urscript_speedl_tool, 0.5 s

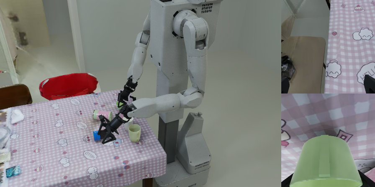R -168 1266 1707, -49 87 -4, 5 -1 -100, 64. L -223 1086 1141, -71 60 -38, -38 14 92, 89. Base. Head 0 66. Camera 1320, 0 56 83, 100 0 0

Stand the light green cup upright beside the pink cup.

speedl(in_tool([0.006, 0.001, 0.037, -0.02, 0.01, 0.01]), a=5) # right
rq_move(0) # right
speedl(in_tool([0.000, 0.000, 0.000, 0.00, 0.00, 0.00]), a=5) # left
rq_move(2) # left
set_base([0.000, 0.000, 0.000])
set_head([0.00, 0.00])
